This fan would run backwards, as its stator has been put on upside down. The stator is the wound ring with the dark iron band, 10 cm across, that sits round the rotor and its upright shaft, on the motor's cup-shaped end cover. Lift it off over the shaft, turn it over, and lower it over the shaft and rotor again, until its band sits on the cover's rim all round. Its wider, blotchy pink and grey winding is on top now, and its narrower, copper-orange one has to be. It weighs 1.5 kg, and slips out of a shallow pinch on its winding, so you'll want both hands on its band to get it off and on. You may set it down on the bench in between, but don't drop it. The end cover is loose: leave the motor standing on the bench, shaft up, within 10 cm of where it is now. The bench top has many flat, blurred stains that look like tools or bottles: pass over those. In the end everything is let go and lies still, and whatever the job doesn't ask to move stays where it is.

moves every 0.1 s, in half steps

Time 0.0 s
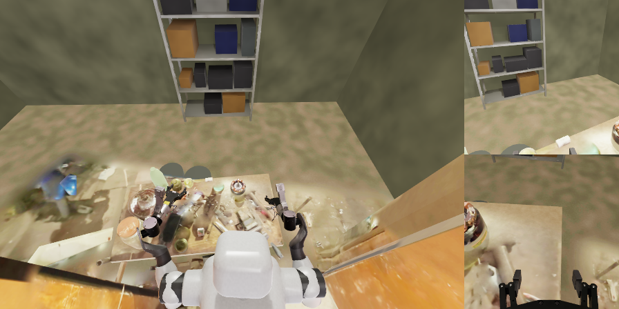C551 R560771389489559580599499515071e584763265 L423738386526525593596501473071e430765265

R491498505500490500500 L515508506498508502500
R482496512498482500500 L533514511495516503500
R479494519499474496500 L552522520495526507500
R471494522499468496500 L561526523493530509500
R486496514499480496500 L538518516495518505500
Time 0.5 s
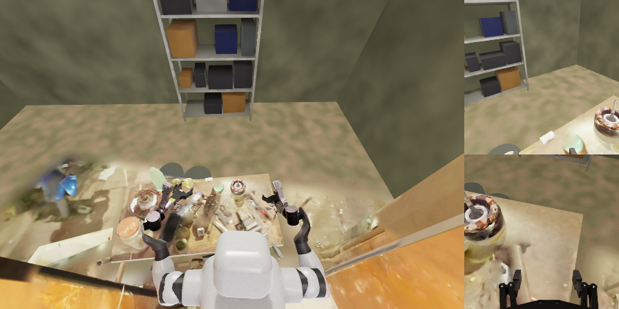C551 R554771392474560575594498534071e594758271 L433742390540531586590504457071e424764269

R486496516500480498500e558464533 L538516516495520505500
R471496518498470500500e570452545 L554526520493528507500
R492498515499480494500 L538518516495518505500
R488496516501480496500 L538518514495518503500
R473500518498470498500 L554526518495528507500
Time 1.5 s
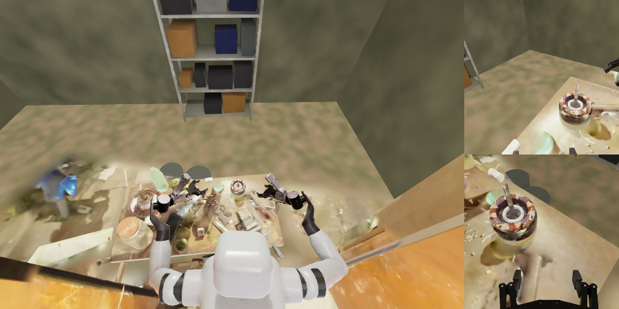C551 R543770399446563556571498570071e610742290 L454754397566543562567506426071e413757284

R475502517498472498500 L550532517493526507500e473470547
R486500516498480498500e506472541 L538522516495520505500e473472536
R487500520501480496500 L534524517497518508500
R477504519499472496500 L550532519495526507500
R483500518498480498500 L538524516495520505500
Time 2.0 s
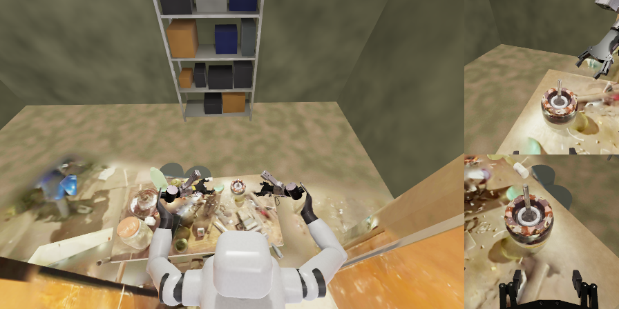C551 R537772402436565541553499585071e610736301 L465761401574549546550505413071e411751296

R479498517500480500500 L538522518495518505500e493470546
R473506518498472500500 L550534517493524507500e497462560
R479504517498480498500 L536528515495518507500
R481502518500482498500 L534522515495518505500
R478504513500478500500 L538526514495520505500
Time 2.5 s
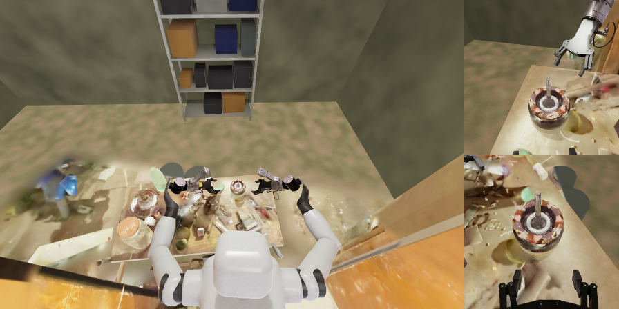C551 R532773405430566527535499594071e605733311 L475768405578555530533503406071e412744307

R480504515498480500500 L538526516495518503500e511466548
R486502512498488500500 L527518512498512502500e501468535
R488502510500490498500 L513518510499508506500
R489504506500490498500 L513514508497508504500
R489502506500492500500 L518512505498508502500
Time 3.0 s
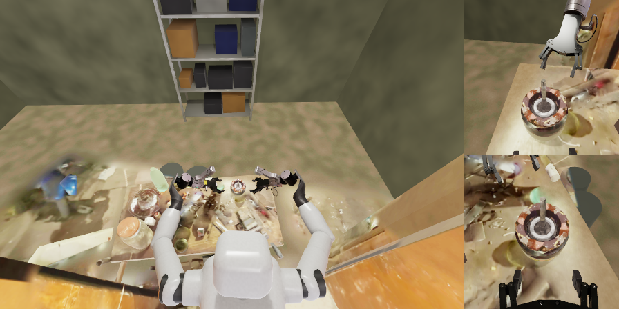C551 R529774407428567518524500597071e600730318 L481773407580557520524501403071e415738316

R491502505500492500500 L513510506498506502500
R493502503500494500500e495480518 L512508504498506502500e499476520
R491502505500494500500e497478518 L512508504500506502500e495472520
R499504506501494496500 L505512505499506506500
R497502506498494498500 L507510505497504504500
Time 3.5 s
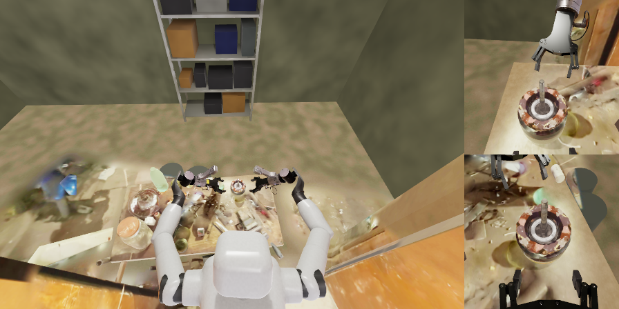C551 R528775408427567514519500598071e598727322 L484775408580558515519500402071e416734320

R493500503 L508504503
hold
Le493490503
Le493490503
L496502501
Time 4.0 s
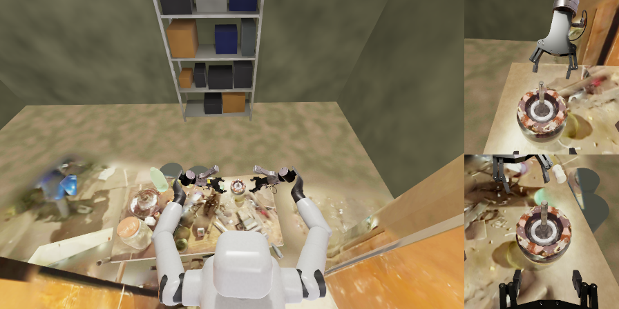C551 R527775409427567513518500598071e597726323 L485776408580559514518500402071e417733321

hold
hold
hold
Le481474507
Le468450514
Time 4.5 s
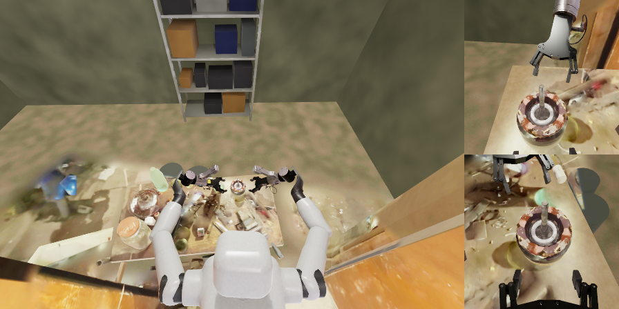C551 R527775409427567513517500598071e597726323 L486775408581557514518500402071e415730322

L490506501e467436517
L492506501e473430518
L485502508e477422521
L477496519506496503500e480414523
L477490521506494501500e488404527
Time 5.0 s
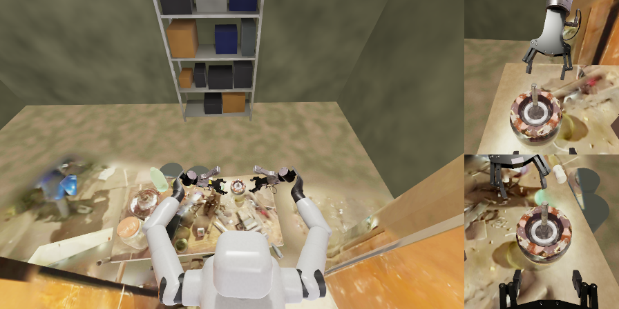C551 R527775409427567513517500598071e597726323 L487777406580559511514499401071e411719325

L481492518502494498500e497388532
L477492519502492500500e507372537
L473492522502490500500e520358541
L468492526504488501500e523364540
L459492530504486501500e519372535
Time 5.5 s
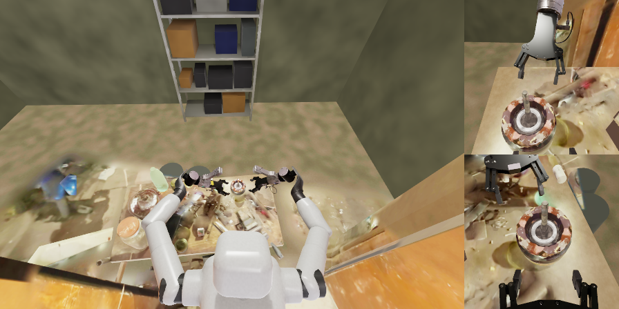C551 R527775409427567513517500598071e597726323 L491777404581558507510499400071e412713328

L452492536504484501500e516382529
L446492539504482503500e513392524
L441490542504480503500e509402520
L437490545506478503500e506412517
L437490547506478503500e504422513
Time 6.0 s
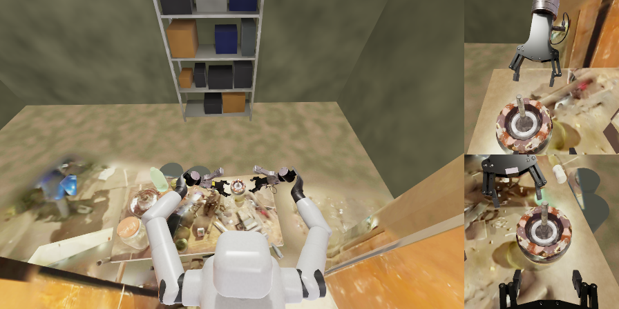C551 R527775409427567513517500598071e597726323 L493777403581558506508498400071e414707331

L437488545506478503500
L439488546506480503500
L448488539504482501500e501450506
L457490534502482498500e503452507
L454490536504482501500
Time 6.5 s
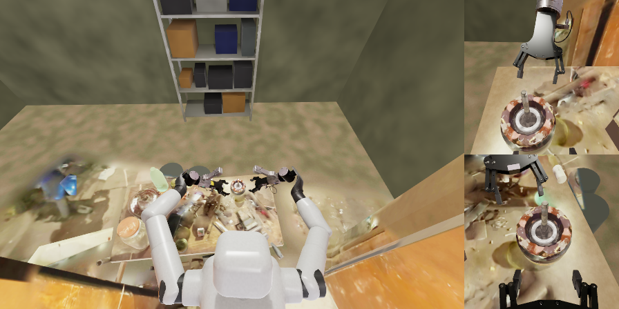C551 R527775409427567513517500598071e597726323 L491777404580559507510499400071e415702332

L452490538504482501500
L454486538504482499500
L466492525502488498500
L478500513500492500500
L485504506498494500500
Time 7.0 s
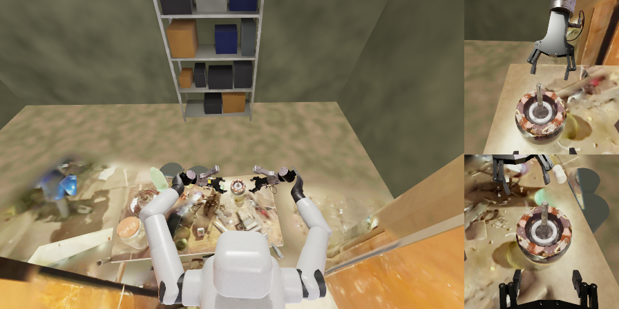C551 R527775409427567513517500598071e597726323 L486776408580559514516501401071e414699332

L491500505
L496500501
L498500502
hold
hold
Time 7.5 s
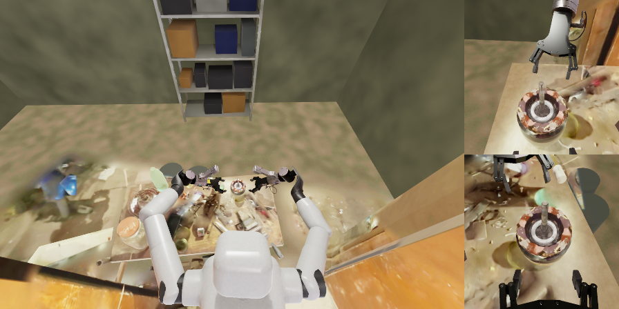C551 R527775409427567513517500598071e597725323 L485776408580558514517500402071e414699332

Re514476504
Re525448510
R514504502e526432514
R512502502e520426517
R515496510e514420518
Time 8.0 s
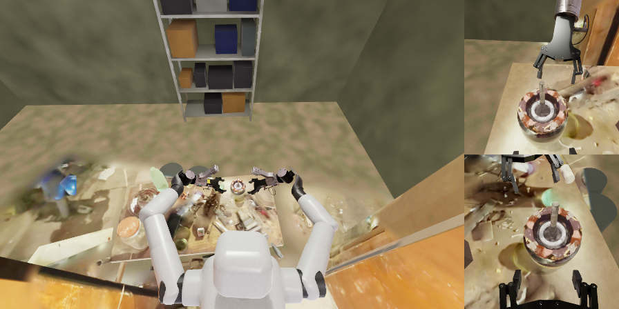C551 R525777406426567509515503599071e600716326 L485776408580558514517500402071e414699332

R517486521506506499500e507412521
R519482525506508501500e499404522
R515484520504508503500e488392527
R514492514502506502500e475380533
R516492516504508503500e471384532
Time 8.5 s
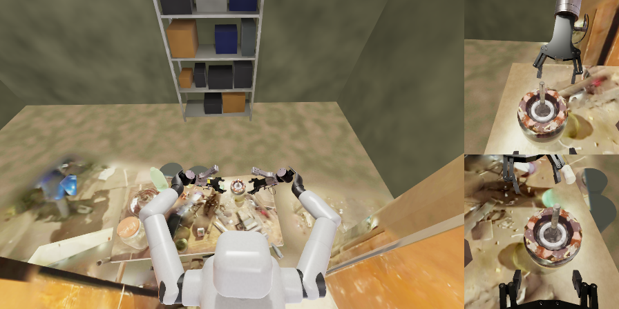C551 R524776406427567509513502599071e599707329 L485776408580558514517500402071e414699332

R521490519504508501500e474392529
R529490524504510501500e478402523
R532488527504512501500e481410519
R536488529504514501500e486420516
R540486532504514499500
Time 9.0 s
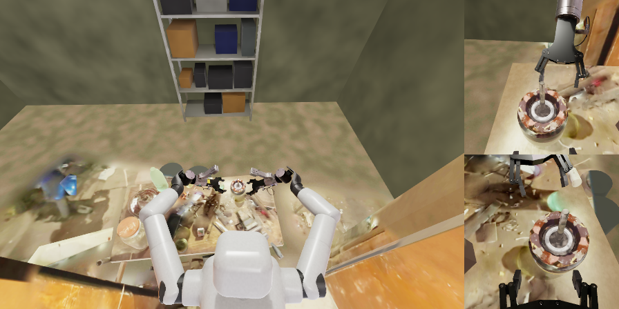C551 R523777405426567508512502599071e597702331 L485776408580558514517500402071e414699332

R540486534504514499500
R527490522504510501500e491450509
R518494515502508502500e489454508
R522494515502508500500
R522492517502508500500
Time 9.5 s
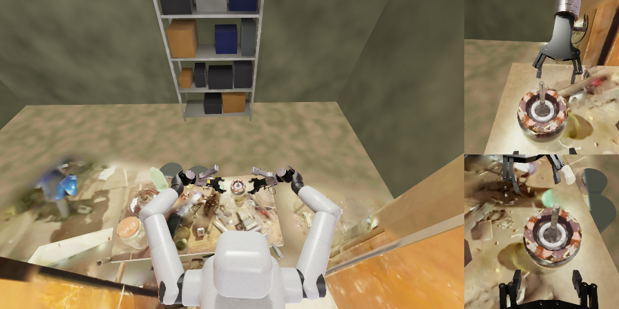C551 R525776406427567510514501599071e596697332 L485776408580558514517500402071e414699332

R521490519504510501500
R516492514502506500500
R512498504
R506500503
hold
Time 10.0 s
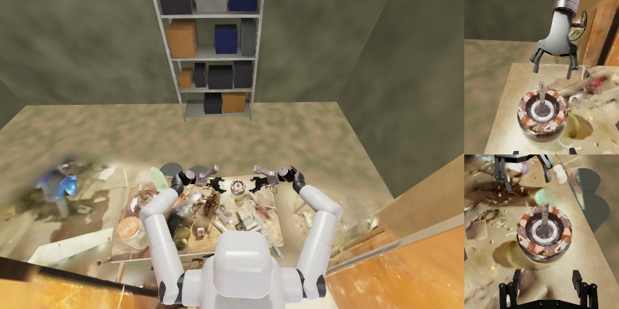C551 R527775408427567512517500599071e596695332 L485776408580558514517500402071e414699332

hold
hold
hold
R496512501 L506512501
R490524501 L514524502
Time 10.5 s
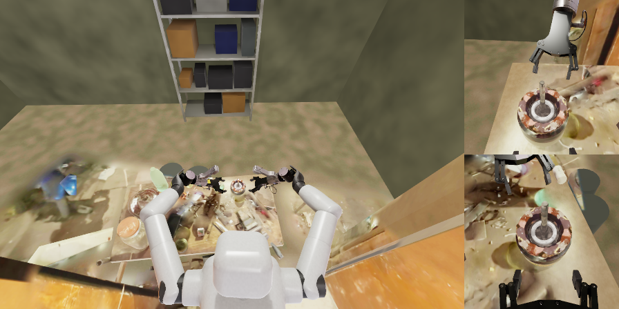C551 R526776409427567513517500599071e595696333 L486777408580558514517500402071e415700332

R484540500 L524540501
R480546499 L530546504
R474548500 L534548505
R475542503 L533540507
R482528501 L524526503
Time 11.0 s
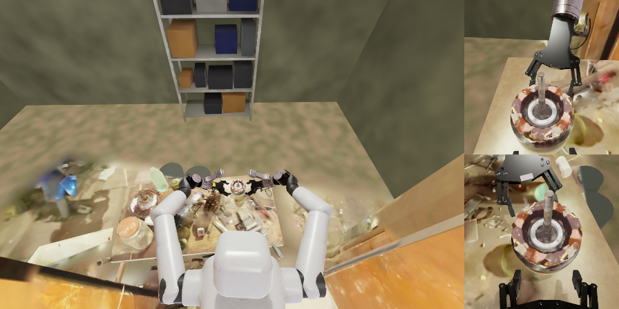C551 R521786409427567512517500599071e590702335 L493788409580559514517500401071e423708334

R486520502 L518518503
R485516504 L517514507
R484510502 L518508505
R486502500 L516500500
R490498501 L512496502
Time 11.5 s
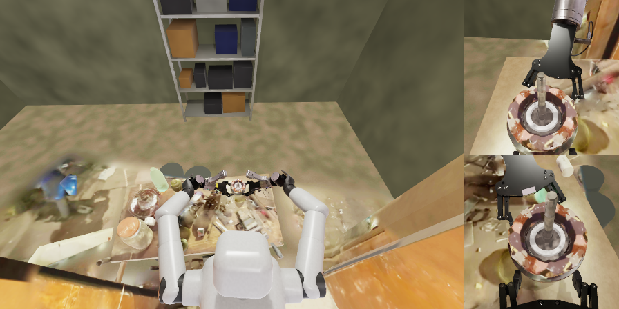C551 R518789409427567513517500599071e587704336 L496791410580559514517500402071e426710335

R490498499 L512494500
R488496498500498502500 L512494500500502498500
R486496496 L514494498
R484494496 L519492497
R480494495501498504500 L521492495
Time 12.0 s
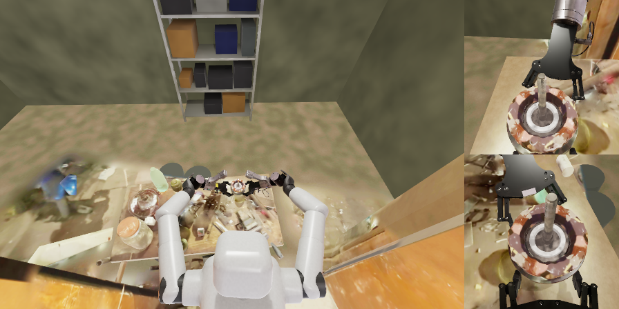C551 R517789409427567513517500598071e587704336 L496791410579559514518500402071e426710335

R477492495 L525492494501504496500
R475492492499496506500 L527490494501504496500
R471492492499496506500 L529490492501504494500
R469490491499496506500 L534490491501504494500
R469490491499496506500 L532490490501504494500
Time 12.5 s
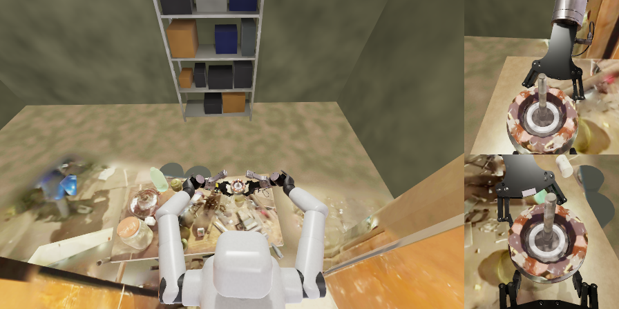C551 R517789410427567513517500598071e587704336 L496791410579559514517500402071e426710335

R469490491499496506500 L532490490501504494500
R469490491499496506500 L532490490499504494500
R469490489499496506500 L532490490499504496500
R469490489499496504500 L532490490501504496500
R469490489499496504500 L532488490501504494500
R469492489499496506500 L532490488501504494500
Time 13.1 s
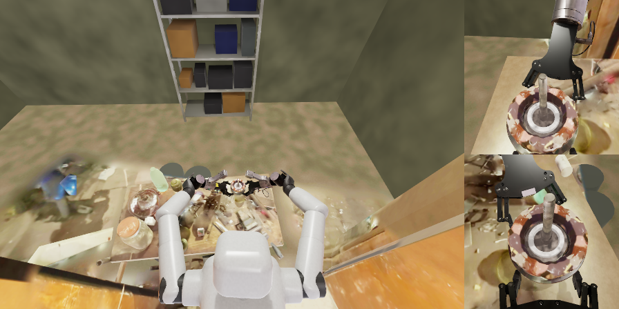C551 R517789410427568513518500598071e587704336 L496791410579559515518501402071e427710335

R469492489499496506500 L532490488499504494500
R469490489499496506500 L532488488499504494500
R469490489499496506500 L532488490499504494500
R469490489499496506500 L532490490499504494500
R469490489499496506500 L532490488499504494500
R469490489499496506500 L532488488501504494500
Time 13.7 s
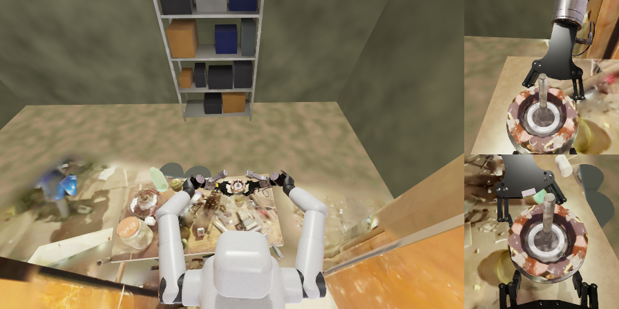C551 R517789410427568513518500598071e587704336 L496791410579559515518500402071e427710335

R469490489499496506500 L532488488501504494500
R469490489501496506500 L532488488499506496500
R469490489501496506500 L532490490499506496500
R469490489499494506500 L532490490501504494500
R469492489499494506500 L532490488501504494500
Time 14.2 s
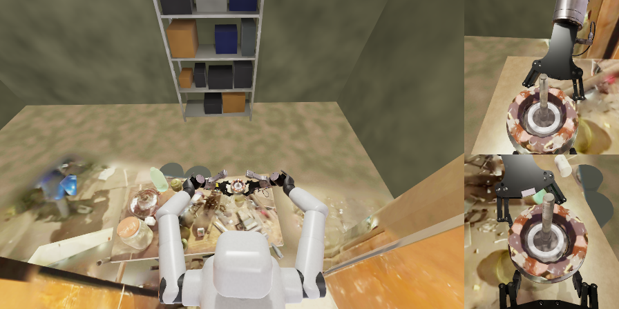C551 R517789410427567513518500598071e587704336 L496791410579559515518501402071e427710335

R469490489499494506500 L532490488499504494500
R469490488499496506500 L530488488499506494500
R467490487499496506500 L530490488499506496500
R469490488499496506500 L532490488501504496500
R469490488499494506500 L532490488501504494500
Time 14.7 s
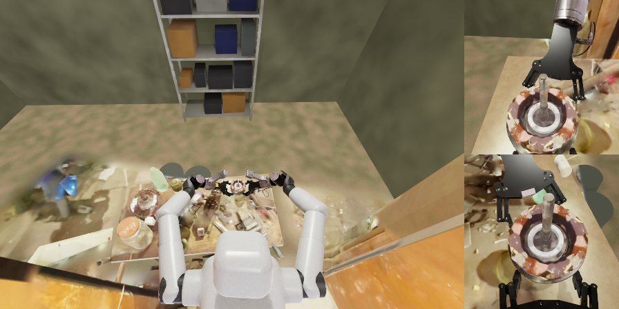C551 R517789410427567514518500598071e587704336 L496791410579559515518501402071e427710335

R469492488499494506500 L532490488499504494500
R469490488499494506500 L532490488499504494500
R469490488499496506500 L532490488499506494500
R469490488499496506500 L532490488499506494500
R469490488499494506500 L532490488501504496500
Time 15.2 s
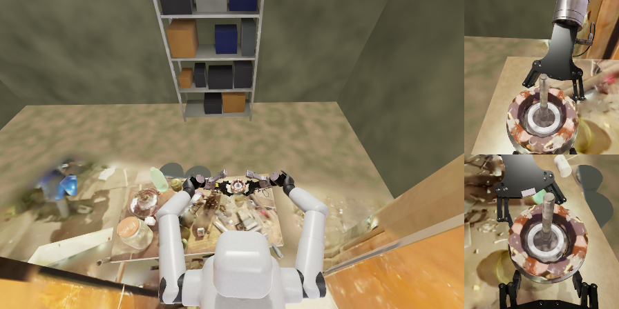C551 R517789410427567514518500598071e587704336 L496791410579559514518500402071e427711335

R469490488499494506500 L532490488501504496500
R469490488499494506500 L530490488499504494500
R467490487499494506500 L530490488499506494500
R467490487499494506500 L530490488501506494500
R467490487499494506500 L530490488501504496500
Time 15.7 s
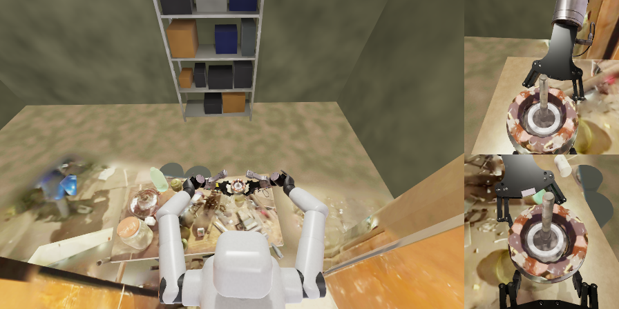C551 R518789410427567514518500598071e587704336 L497791410579559515518501402071e427711335

R467490487499494506500 L530490488499504496500
R467490487499494506500 L530490488499504496500
R467490487499496506500 L530490488499504494500
R467490487499496506500 L530490488501506494500
R465488489499494506494 L532486488501506494494
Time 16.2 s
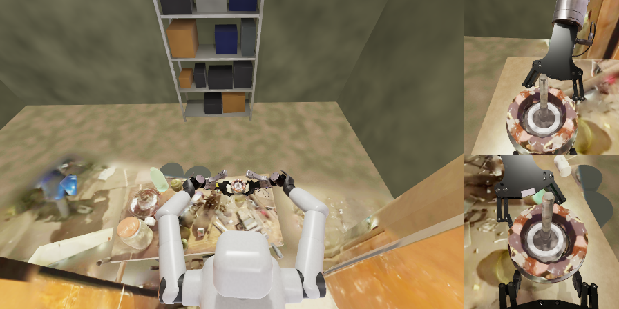C551 R518789410427567514518500598071e587704336 L497791410579559515518501402071e427710335

R463484489499494506494 L532484488499506494494
R461480488501494508494 L534480489501506494494
R459478490501494508504 L536476489501506492504
R461474490501494508500 L538472491501504492500
R461468492501494508500 L538468491501504492500
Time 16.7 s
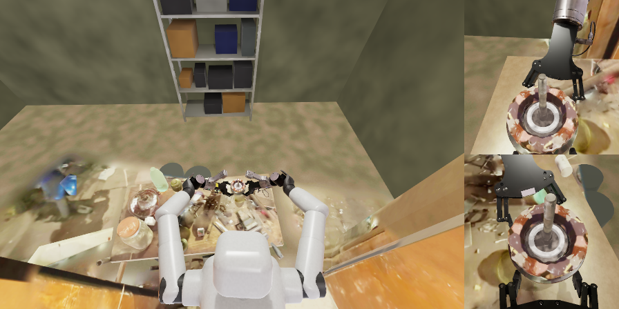C551 R517789410428568513518500598071e588703336 L496790410579559515518500402071e426709335

R462452495503494510500 L537450493503506490500
R462438495503494510500 L537436495503506490500
R464428495503496508500 L539426496503506492500
R464422495503496508500 L539420496503506492500
R462414495503494510500 L537412495503506490500
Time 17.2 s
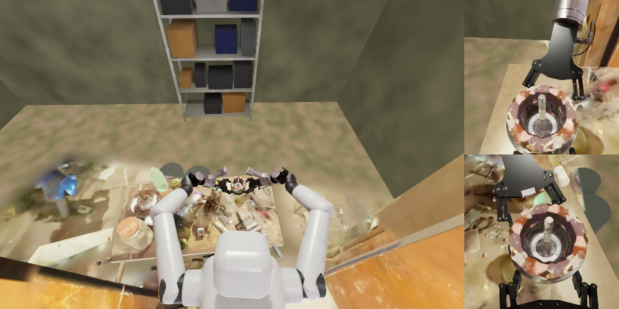C551 R518779409428568514518500598071e591697335 L496781410579560514518500402070e422703335

R461408492501494510500 L535406493503506490500
R461396492503494508500 L536394491503504490500
R461388492503494508500 L536386491503504490500
R457384490503494510500 L532380490503506490500
R453382487503494510500 L528378488503506490500
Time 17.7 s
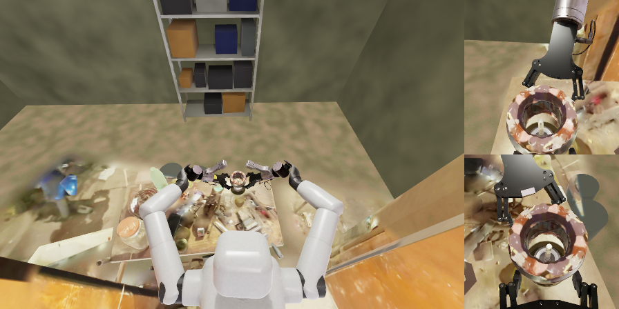C551 R516761408428568513518500598071e595687332 L495763409579560514518500402069e415691332

R439390477505492511500 L513386480503506490500
R424396469505492511500 L498394471505506491500
R411428459503492508500 L483426461503506490500
R404454454503492508500 L476452456503506490500
R417472458501492508500 L491470462503506492500
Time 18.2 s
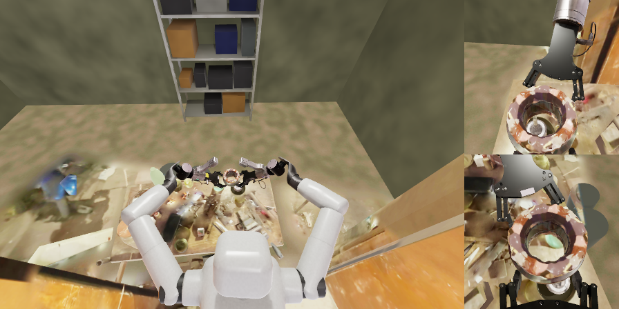C551 R505750403427567513518500598071e596680331 L484751403579559515519500402069e404684324

R419480458501492508500 L491478464503506492500
R412486455503492508500 L481486461505508493500
R417488458501492508500 L487488464503508492500
R419492456501492510500 L489492464503506492500
R412498455501492510500 L481498461505506493504
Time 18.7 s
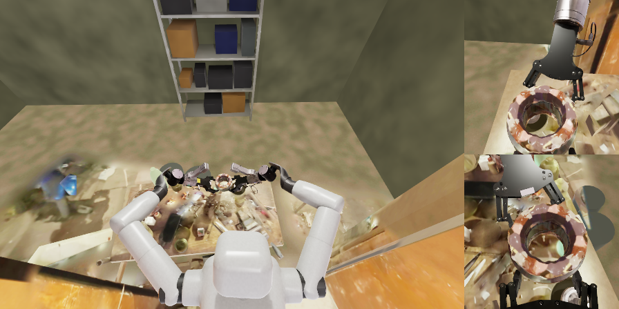C551 R494754396427567513517499598071e593681333 L472755396579559516520501402069e396684317

R419496456501492508500 L489496464503506492500
R425504461501492508500 L492504469503508492500
R421514460501492510500 L490516468503508492500
R427512459501492510500 L496516469503508494500
R440520467501494510500 L509524477503506494500e491528495
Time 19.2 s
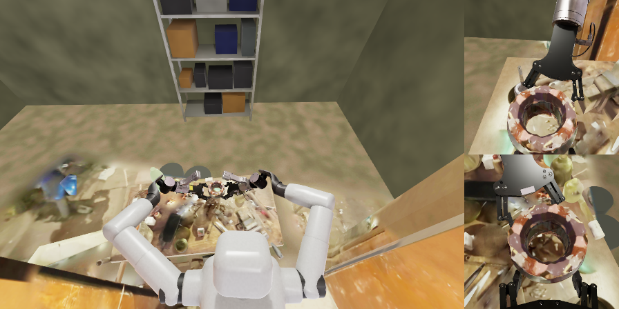C551 R483763390427567513517499599071e588685336 L462764390579559516520501402068e391688312

R447532474501494510500 L516536484503506492500e498536502
R451524477501494508500 L522530487501506490500
R456526484501494508500 L527530494503506492500
R459536488501494510500 L531538498505506493500
R462526484501494510500 L533528495503506492500
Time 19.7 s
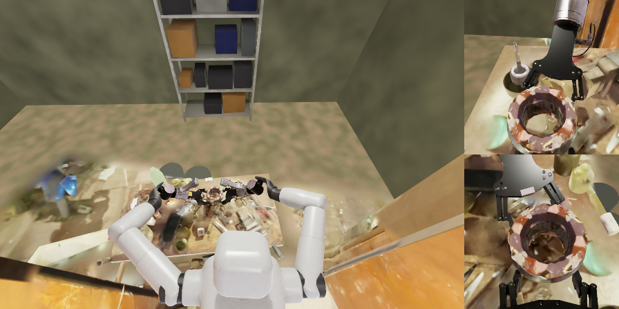C551 R481777389427567512516500599071e584693338 L459779389579559517520501402068e392696314

R464524485501494508500 L535528495503506492500
R465532489501496508500 L534536501503506492500
R466534487499496510500 L535538497501506494500
R466524487501494510500 L535528497503506492500
R465506489501494508500 L534510501503506492500
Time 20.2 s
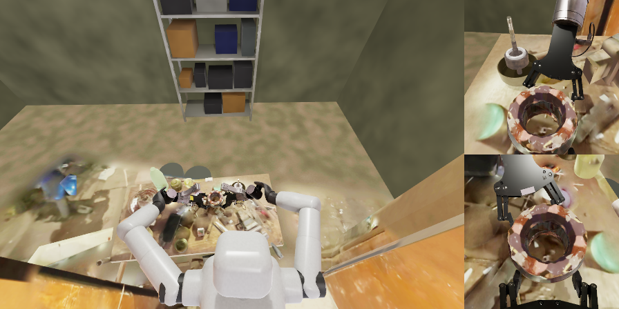C551 R481790388427567512516500599071e580701339 L459791388579559516520501402067e395702317

R465494489501496508500 L535500499503506492500
R467488489501496508500 L532492501503504492504
R471486490501496508500 L530490500503504492500
R475486492501496508500 L528488502503504494500
R479488493501496506500 L524490501503504494500
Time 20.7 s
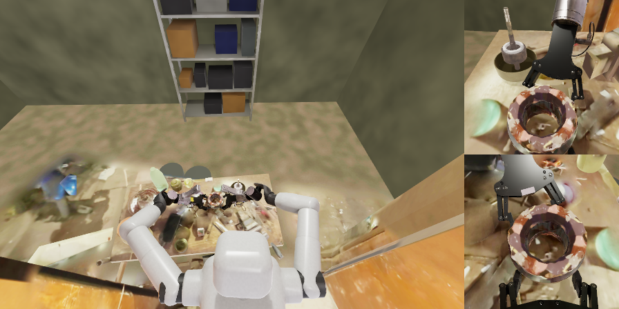C551 R481793388427567512516500599070e579703339 L459795388579559516519500402066e397704318

R483490493499496506500 L518492501501504496500
R485492494499498504500 L514492500
R490494497499498504514 L510494499500502498514
R495498495500498502500 L504498499500500498507
R502498498 L498498500500500498505e493506491
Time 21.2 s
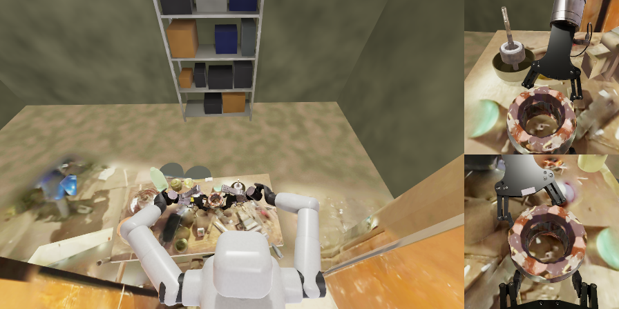C551 R481794388426567511515500599070e580703338 L459795387580558515518500402070e397704318

R510500499500500500500 L488498502502498500500
R508500499 L490498503
R516490500 L486488500
R524478499 L480476497
R520484501 L484480500
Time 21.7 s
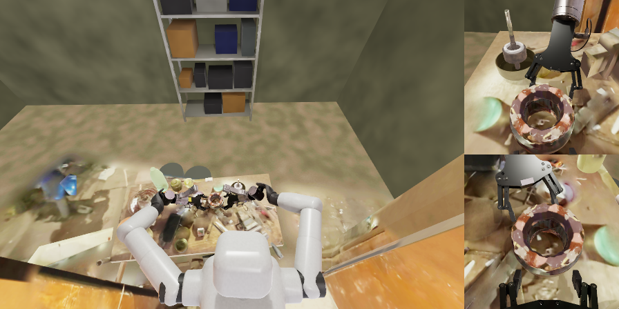C551 R483791387426566511515500599070e582701338 L456793387580558516519501402070e395704316

R510496501 L494492501
R504502499
R504502501
R504502501
R504502501
R504502501
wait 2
R514478500510494503500 L496494499501508508500
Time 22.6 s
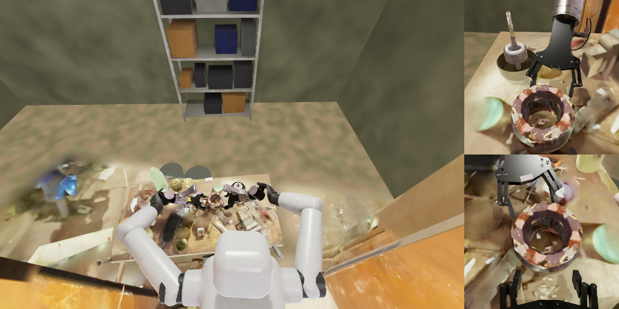C551 R485790387426566511514499599070e584700337 L455792387579560515518501402070e394703316

R526454500521488507500 L492488499504518515500
R530436500525486510500 L495478505508522517500
R529432496527484512500 L495478505509522520500
R520452499519490509500 L499484506506514513500
R521452495517490507500 L504482503504514513500
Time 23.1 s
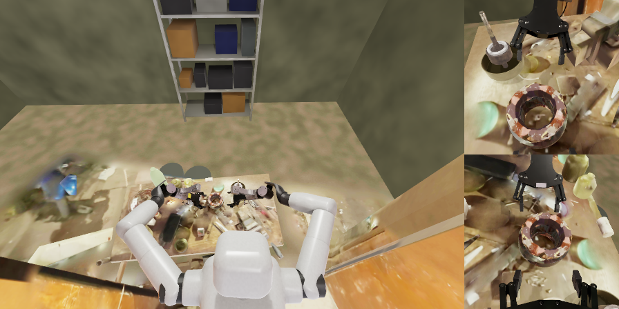C551 R491777386420558514503480598070e594694333 L453788387571570506501507400070e396698318

R520438489525484510500 L500484500505520519500
R517454496517490507500 L503482505506516511500
R518458490517490507469 L507484505506516513470e505492505
R519444479527482510469 L506484501507522519470e511486510
R525436477531482512480 L519472509510524518480
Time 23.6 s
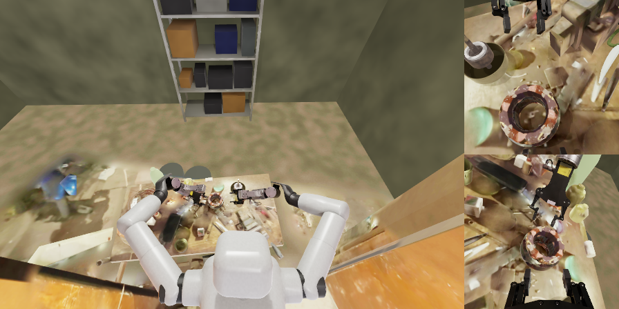C551 R496764382413548513491459591042e603689328 L454785387559580498482511402043e399693321

R524440475529482512500 L517474509509526520500
R525446469529482512500e544502464 L519480507507526521500
R523448467529482512500e544506462 L523482507507526521500
R522452463528484514500 L527484510509526522500
R522456459528482514500 L527486510509524522500
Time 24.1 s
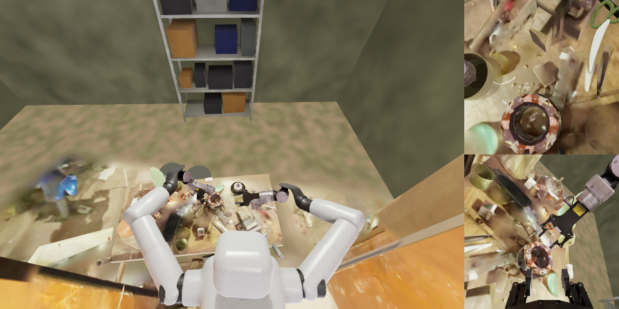C551 R503751372407536509482435574041e613689319 L458780389541591493458512410041e407686327

R523460455528482514500 L533488511507524521500
R521462454528482514500 L535490511507526521500
R520468448528482514500 L538494516509526522500
R520474444529482512500 L542498518509526522500
R511484465515490508500 L527498512504514513500
